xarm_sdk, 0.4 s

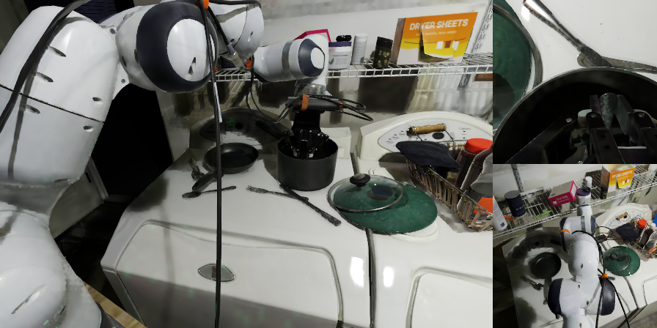R 605 -196 92, -40 -7 -92, -27 96 5, 18. Camera -17 -374 460, 74 45 -50, 48 -87 -6
arm.set_servo_cartesian([604.7, -196.2, 92.3, 177.1, -23.5, -163.3])
arm.set_gripper_position(185)

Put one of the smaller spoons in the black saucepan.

arm.set_servo_cartesian([607.3, -202.6, 79.3, 180.0, -24.0, -164.3])
arm.set_gripper_position(321)
